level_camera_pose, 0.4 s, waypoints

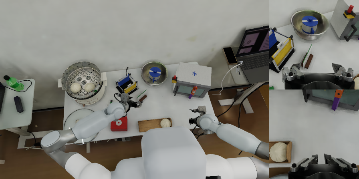R 371 1267 368, -3 94 34, 100 0 9, 17. L -10 1203 498, 40 75 53, 87 -12 -48, 82. Camera 1409, -2 90 43, 100 2 0
R593817342497594534600500509017 L498801374540575553587488452082

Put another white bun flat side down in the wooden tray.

L473793385514578561599487495084
